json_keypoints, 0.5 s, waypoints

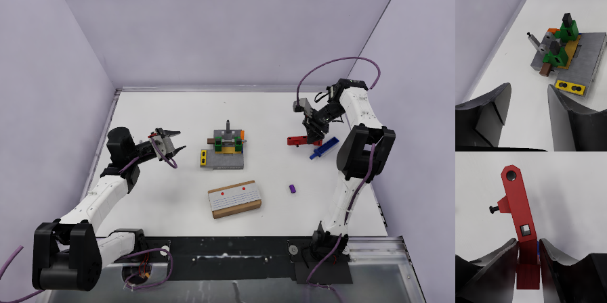R 401 -318 104, 0 47 -88, 93 -33 -18, 24. L 326 167 199, 51 -85 -14, -78 -39 -49, 48. Camera -109 13 853, 51 -1 -86, -1 -100 1
{"right": {"points": [401.2, -374.6, 209.5, 380.3, -311.0, 107.5, 421.1, -325.7, 99.5]}, "left": {"points": [264.8, 268.9, 215.9, 299.3, 153.7, 182.8, 352.3, 180.0, 216.2]}}

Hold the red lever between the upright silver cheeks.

{"right": {"points": [351.7, -208.7, 315.2, 357.4, -153.2, 208.5, 373.5, -164.7, 205.2]}, "left": {"points": [265.9, 178.8, 181.5, 284.4, 62.6, 139.9, 310.3, 64.2, 203.3]}}
